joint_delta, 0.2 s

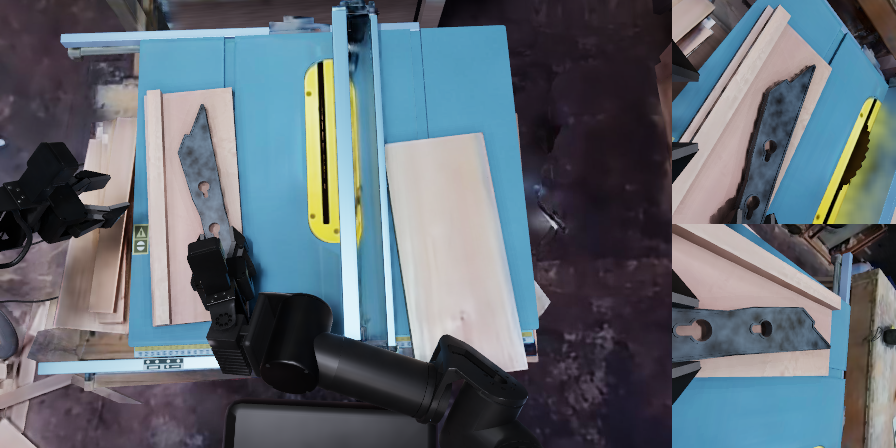R joints -34 0 73 -89 -64 24 -66, 427 194 45, 78 26 -58, 30 -95 -2, 42. L joints -17 71 -20 -107 38 45 -41, 476 351 117, 41 -47 -78, -77 -63 -3, 47. Camera 247 -4 1010, 22 1 -98, 4 -100 0

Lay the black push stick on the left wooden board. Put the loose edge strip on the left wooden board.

R478502536525489470503458 L419506426582380375298501
